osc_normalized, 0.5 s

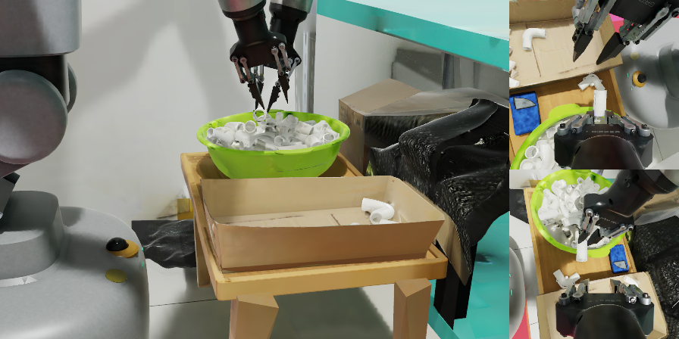R 408 -61 217, 32 27 -91, 94 -22 27, 39. L 405 30 177, -27 -10 -96, -93 27 24, 19. Camera 186 -1129 477, 16 93 -33, 98 -17 0

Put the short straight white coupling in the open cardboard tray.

[-0.107, 0.268, -0.034, 0.011, -0.047, 0.051, 0.23, 0.000, 0.000, 0.000, 0.000, 0.000, 0.000, 0.92]
